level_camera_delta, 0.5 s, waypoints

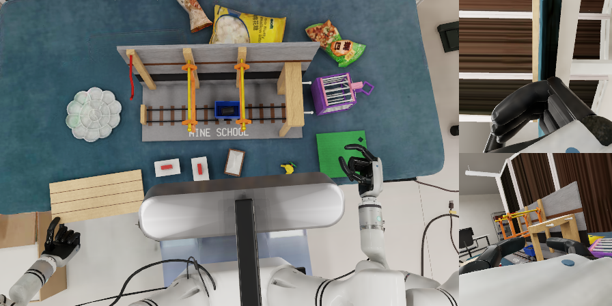R 304 965 147, -76 -26 59, 54 26 80, 29, tips 1 100 119, -13 126 147, -18 70 92, -34 75 80, -51 77 69. L -513 1115 -24, -16 0 99, 1 100 0, 5, tips -3 102 110, 16 111 142, 20 69 88, 37 74 78, 53 78 69. Camera 1127, 0 99 15, 100 0 0

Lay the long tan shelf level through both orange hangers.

R500500500500500500505t500500500i500499500 L497474493500499501495t500500501i500501500
